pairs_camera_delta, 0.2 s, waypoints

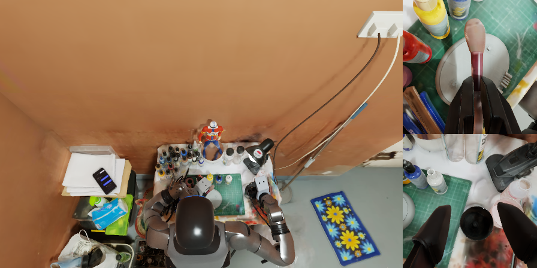R 244 242 1070, -24 -31 92, 95 -26 16, 49. L 16 295 1107, 45 20 87, 66 59 -47, 7. Camera 1197, 1 -49 -87

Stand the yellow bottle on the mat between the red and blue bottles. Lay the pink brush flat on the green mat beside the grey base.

R: position x=+36 y=+5 z=+0 rotation rx=+0.2 ry=+4.0 rz=+6.1 grip=+1 | L: position x=+63 y=+1 z=+17 rotation rx=+0.2 ry=-4.5 rz=+0.8 grip=-7
